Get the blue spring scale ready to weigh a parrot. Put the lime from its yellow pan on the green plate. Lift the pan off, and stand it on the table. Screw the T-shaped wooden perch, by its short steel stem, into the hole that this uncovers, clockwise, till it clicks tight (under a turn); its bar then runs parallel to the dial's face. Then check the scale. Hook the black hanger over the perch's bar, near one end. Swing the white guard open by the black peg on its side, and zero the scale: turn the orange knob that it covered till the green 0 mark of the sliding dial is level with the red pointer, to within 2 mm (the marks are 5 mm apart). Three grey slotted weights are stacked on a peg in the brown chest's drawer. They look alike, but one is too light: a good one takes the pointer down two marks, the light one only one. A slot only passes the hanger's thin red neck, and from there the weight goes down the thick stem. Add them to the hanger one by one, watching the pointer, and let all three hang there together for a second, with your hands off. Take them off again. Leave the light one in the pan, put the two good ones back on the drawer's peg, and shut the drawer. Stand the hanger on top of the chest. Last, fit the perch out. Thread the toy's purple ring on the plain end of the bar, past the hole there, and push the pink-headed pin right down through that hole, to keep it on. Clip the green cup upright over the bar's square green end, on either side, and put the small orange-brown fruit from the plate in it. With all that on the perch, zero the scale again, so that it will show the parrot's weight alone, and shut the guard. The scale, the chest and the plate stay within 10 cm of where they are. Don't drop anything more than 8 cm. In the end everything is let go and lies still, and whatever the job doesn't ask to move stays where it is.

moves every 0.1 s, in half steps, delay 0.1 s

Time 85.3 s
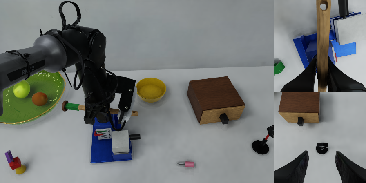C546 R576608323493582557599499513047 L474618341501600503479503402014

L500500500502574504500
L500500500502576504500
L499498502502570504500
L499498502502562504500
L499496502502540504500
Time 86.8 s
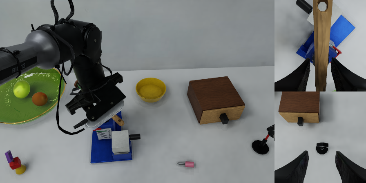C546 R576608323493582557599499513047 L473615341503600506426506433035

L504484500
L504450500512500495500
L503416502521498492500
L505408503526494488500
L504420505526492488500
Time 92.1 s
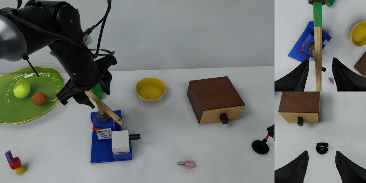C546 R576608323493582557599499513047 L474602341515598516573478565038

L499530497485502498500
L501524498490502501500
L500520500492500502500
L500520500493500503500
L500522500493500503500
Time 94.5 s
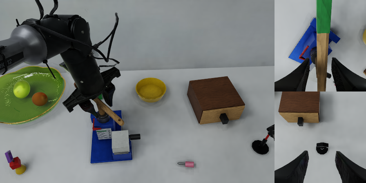C546 R576608323493582557599499513047 L475611341514599505573487567035

L500500500500500500493
L500500500500500500493
L498502499499500502493
L500502500500500500493
L500500500500500500493
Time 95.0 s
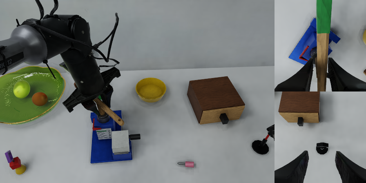C546 R576608323493582557599499513047 L475611341513599505573487567023

L500500500500500500493
L500500500500500500493
L500500500500500500493
L502500501501500498493
L502498504501500498494
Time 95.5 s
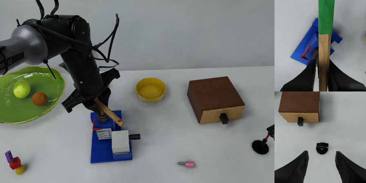C546 R576608323493582557599499513047 L474612341512599503574489567015

L503498502501500498507
L502498504
L502516501501506510500
L501532498500512523500
L503536499500534523500
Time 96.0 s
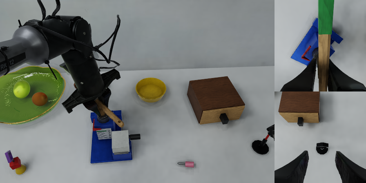C546 R576608323493582557599499513047 L474613341510599503575491565015

L501532498499554518500
L500522500501572510500
L500514500501580505500
L502510501501584505500
L500508500501586505500
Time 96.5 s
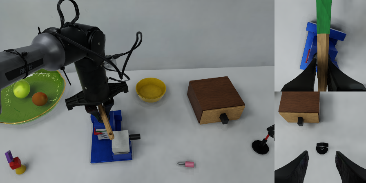C546 R576608323493582557599499513047 L474617341502600502595498532014

L500508500501586505500
L500506500501586505500
L500506500501584505500
L500506500501584505500
L498506499502584504500
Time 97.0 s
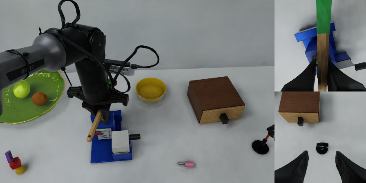C546 R576608323493582557599499513047 L474618340501600502597500474014

L498506499502586504500
L498504499502584504500
L498504499502584504500
L498504499501584505500
L498504499501584505500
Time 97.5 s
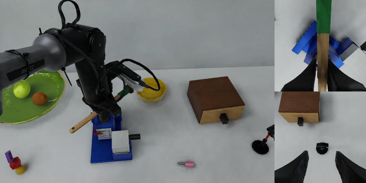C546 R576608323493582557599499513047 L474618340501600502567501425014

L498504499502578504500
L498504499501572503500
L498504499501560503500
L498504499501552503500
L497504501501546503500
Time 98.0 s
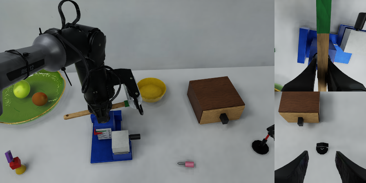C546 R576608323493582557599499513047 L474618341501600503523503403014

L497504501501544503500
L498504499499530502500
L498504499500518500500
L499504502500508500500
L499504502
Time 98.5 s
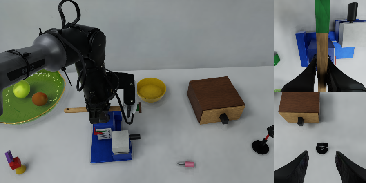C546 R576608323493582557599499513047 L474618341501600503502503400014

L497504501
L497504501
L499504502
L500504500
L497504501
L499504502
L499504502
L497504501
hold
L499504502
L500504500
L498504499
L499504502
L499504502
L498504499
L499504502
L499504502
L498504499
L499504502
L499504502
L498504499
L498488499504498498500
L498470499507496497500
L498472499505496496500
L498480499
L498490499502498497521
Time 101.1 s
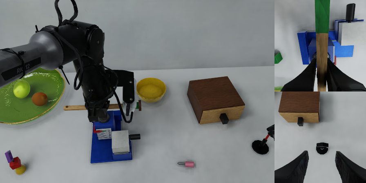C546 R576608323493582557599499513047 L474615341501600505502505400014

L497492501503498499521
L497492501501498498512
L498494499
L500494500
L499494502
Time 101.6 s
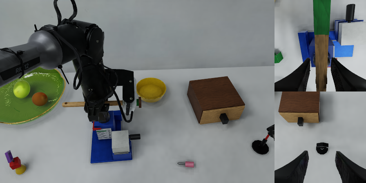C546 R576608323493582557599499513047 L474615341501600505503505400035

L498458499510498494500
L498422499520498491500
L500412493524494487505
L499422486524492487505
L497450477521480484500
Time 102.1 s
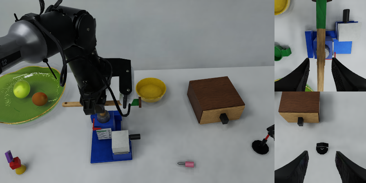C546 R576608323493582557599499513047 L474605340505599514504514401038

L497466473518470481500
R498522515500500500496 L495478457510440471500
R495544532 L491484444505416464500
R492552537 L490490434499400455500
R491546534 L491494432495396450500
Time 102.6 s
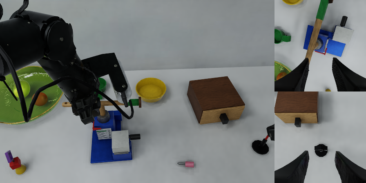C546 R576612326493582556599500512045 L471599332511596526540519410039

R492528521 L489500436491394448500
R494514510 L490506438489394447500
R493506503 L486514441485394447500
R496504500 L484520444483396446500
R496504500 L478532450482396445506
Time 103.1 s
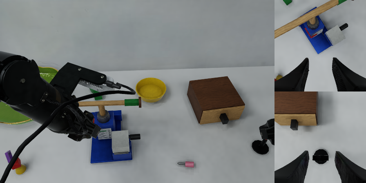C546 R576617330494582557599500512045 L468601317519593530592494461039

R496502500 L473538456480396444506
R494502499 L470548461478398443505
R494502499 L469552463475398444500
R496502500 L468554464474400443500
R496502500 L467556466473400444500
